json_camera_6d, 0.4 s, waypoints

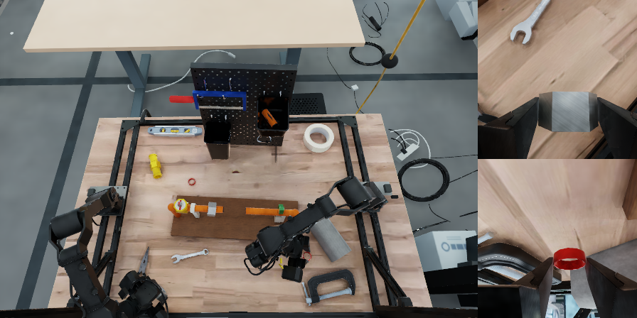R 226 320 932, 61 48 63, 26 -87 41, 28. L -249 422 886, 39 8 92, 70 63 -35, 48. Camera 1029, -3 -45 -89
{"right": {"position": [0.226, 0.320, 0.932], "rotation": [-0.747, 0.086, 0.660, 0.265, -0.871, 0.414], "gripper": 0.028}, "left": {"position": [-0.249, 0.422, 0.886], "rotation": [0.606, -0.773, -0.189, 0.696, 0.630, -0.345], "gripper": 0.048}}

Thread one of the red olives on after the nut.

{"right": {"position": [0.219, 0.279, 0.877], "rotation": [-0.886, 0.095, 0.454, 0.160, -0.857, 0.490], "gripper": 0.016}, "left": {"position": [-0.209, 0.366, 0.870], "rotation": [0.654, -0.738, -0.168, 0.665, 0.666, -0.337], "gripper": 0.029}}
